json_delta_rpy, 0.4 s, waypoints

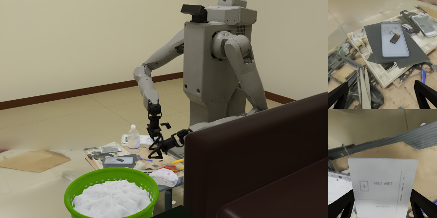R 347 -101 72, -1 -6 -100, 31 95 -6, 74. L 494 89 109, 71 -53 -47, -60 -80 0, 89. Camera 1373 1485 967, -54 -77 -34, -82 57 0

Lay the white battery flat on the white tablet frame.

{"right": {"position": {"x": -15.9, "y": -55.6, "z": 7.4}, "rotation": {"roll": 2.5, "pitch": -1.2, "yaw": -3.7}, "grip": 0.70}, "left": {"position": {"x": -1.7, "y": -5.5, "z": 1.7}, "rotation": {"roll": -0.8, "pitch": -0.3, "yaw": -0.9}, "grip": 1.00}}
